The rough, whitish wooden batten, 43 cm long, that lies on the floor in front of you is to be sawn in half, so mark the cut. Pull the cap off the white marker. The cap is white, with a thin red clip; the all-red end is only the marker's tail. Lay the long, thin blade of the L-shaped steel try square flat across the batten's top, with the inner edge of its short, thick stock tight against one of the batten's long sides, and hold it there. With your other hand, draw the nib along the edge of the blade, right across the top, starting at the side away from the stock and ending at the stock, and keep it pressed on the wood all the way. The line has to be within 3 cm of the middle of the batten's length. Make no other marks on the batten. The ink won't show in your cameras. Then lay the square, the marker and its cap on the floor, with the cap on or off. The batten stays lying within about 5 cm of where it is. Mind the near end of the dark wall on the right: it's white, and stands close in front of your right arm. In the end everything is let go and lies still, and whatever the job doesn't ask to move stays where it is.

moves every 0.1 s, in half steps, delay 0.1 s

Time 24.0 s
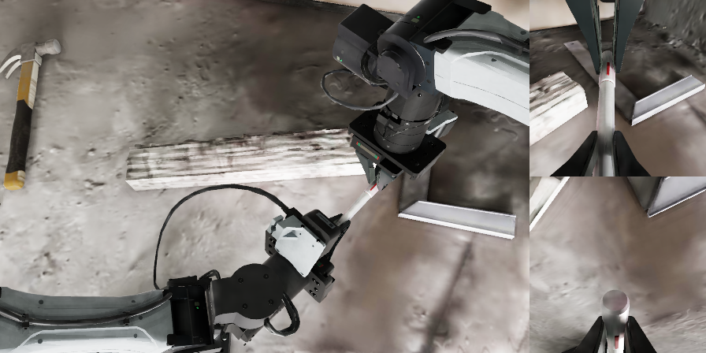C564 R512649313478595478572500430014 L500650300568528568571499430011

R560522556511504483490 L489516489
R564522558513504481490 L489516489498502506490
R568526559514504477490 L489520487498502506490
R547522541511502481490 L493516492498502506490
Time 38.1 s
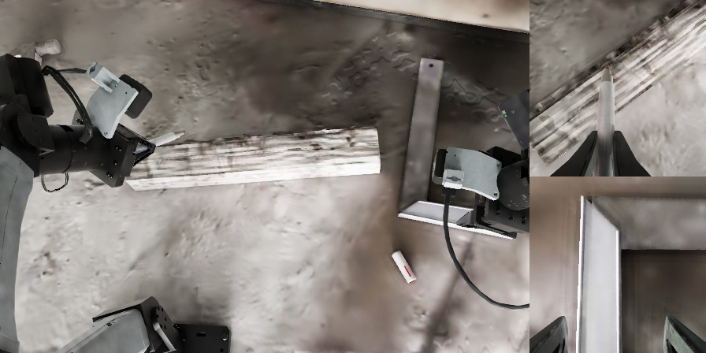C564 R543670312458590513523497597060 L432639329533584543581498442011

R508542477490500495500
R508538477490500495500
R508534475490500495500
R508532475490500495500
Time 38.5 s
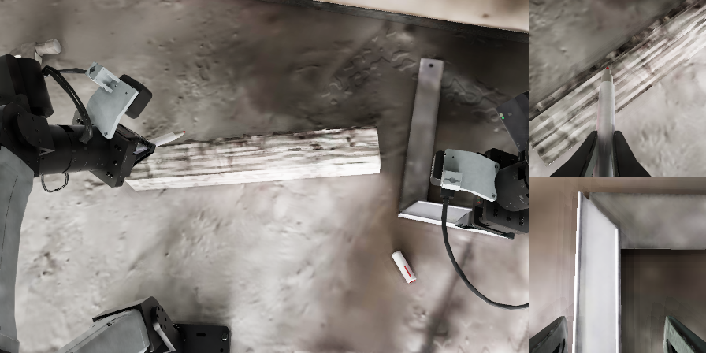C564 R543672312458590513523497597060 L432639329533584543581498442011

R508532477490500497500
R508530477490500497500
R507524481492500497500
R503512490
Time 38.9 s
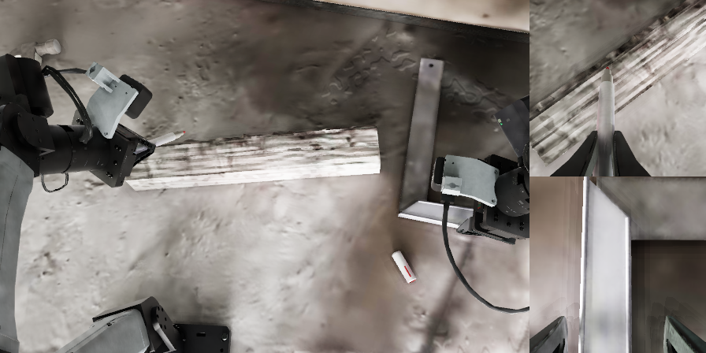C564 R544675310460591510523500597060 L432639329533584543581498442011

R500506496
R500504498
hold
hold
